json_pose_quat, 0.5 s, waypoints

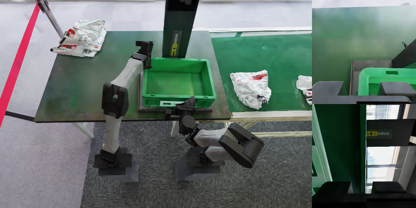R 286 -181 166, 99 -10 1, -2 -2 100, 6. L 537 79 128, 71 0 -70, -2 -100 -2, 16. Camera -140 34 914, 47 -2 -88, -2 -100 1
{"right": {"position": [0.286, -0.181, 0.166], "rotation": [0.524, 0.526, 0.465, 0.483], "gripper": 0.006}, "left": {"position": [0.537, 0.079, 0.128], "rotation": [0.005, -0.923, 0.010, -0.385], "gripper": 0.016}}

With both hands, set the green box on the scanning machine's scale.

{"right": {"position": [0.290, -0.179, 0.153], "rotation": [0.520, 0.522, 0.485, 0.471], "gripper": 0.000}, "left": {"position": [0.535, 0.082, 0.111], "rotation": [0.007, -0.929, -0.003, -0.371], "gripper": 0.000}}
